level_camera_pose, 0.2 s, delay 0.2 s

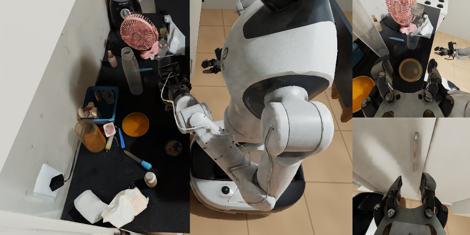R 162 970 889, -98 17 -11, -11 0 99, 49. L -18 672 548, -29 34 89, 94 -8 34, 89. Camera 1216, 0 87 49, 100 0 0
R540743472402517489489500599049 L495668387471534589594492534089

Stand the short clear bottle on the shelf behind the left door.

R540743472402517489489500599050 L492661411475547585596500528090
